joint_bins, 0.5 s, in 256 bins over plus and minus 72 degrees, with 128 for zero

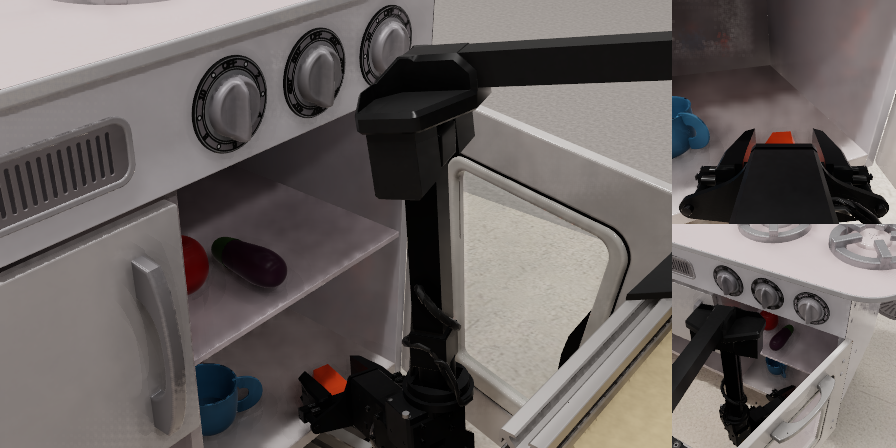R joints 15 104 -4 35 -86 3, 348 5 21, 92 -34 -17, -35 -94 -2, 46. Camera -29 448 510, 56 -66 -49, -76 -65 0

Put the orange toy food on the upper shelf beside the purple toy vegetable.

127 128 127 127 129 127 218
